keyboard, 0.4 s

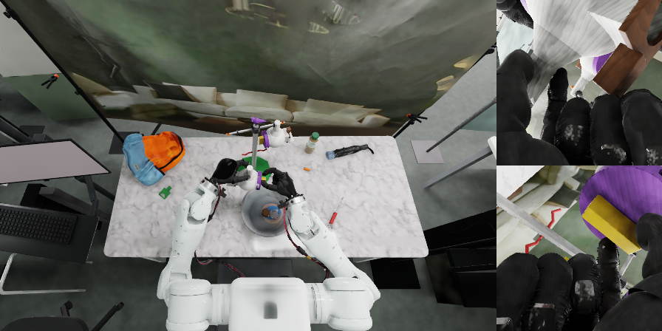R 67 973 403, -100 -1 8, -8 -11 -99, 28, tips -25 -146 182, -19 -175 176, -14 -128 91, -2 -131 77, 6 -133 70. L 4 910 406, 97 24 -9, 10 -3 99, 21, tips -30 147 195, -13 165 189, -29 126 96, -17 127 82, -2 122 75. Camera 1313, 0 90 43, 100 0 0

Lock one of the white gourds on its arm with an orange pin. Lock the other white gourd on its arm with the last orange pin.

R> d18 r2 s1 z4 thumb -1 1 0 index -1 -1 0 L> x21
